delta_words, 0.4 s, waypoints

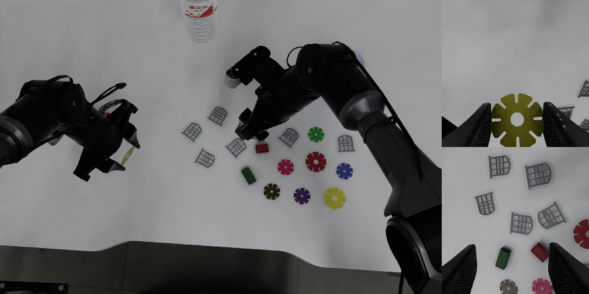R 56 753 236, -39 92 -6, 63 31 71, 55. L -170 781 185, 26 96 -10, 54 -6 84, 40. Camera 874, 0 97 24, 100 0 0

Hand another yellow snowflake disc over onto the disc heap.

R right 43 down 68 away 54 tipaway 6 ccw 8 tipright 23 L left 77 down 18 away 72 tipaway 14 cw 7 tipleft 26 close 6
